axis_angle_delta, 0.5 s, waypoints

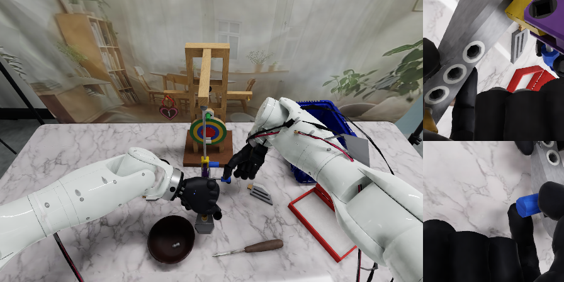R 475 -59 122, -50 83 -25, -14 21 97, 14, tips -11 -145 194, 0 -157 183, -30 -138 94, -13 -137 83, 2 -129 80. L 404 1 91, 21 1 -98, 1 -100 -1, 27, tips -33 148 186, -22 174 181, -29 139 86, -18 136 76, 1 131 70. Camera 84 -15 708, 68 0 -73, 0 -100 0

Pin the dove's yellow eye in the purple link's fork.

right position: -0.1 1.0 -0.3; rotation: 0.88 0.22 -0.42 2.5; gripper: 0.0; thumb: 0.0 0.0 0.0; index: 0.0 -0.1 0.1
left position: 0.0 0.0 0.0; gripper: 0.0; thumb: 0.0 0.0 0.0
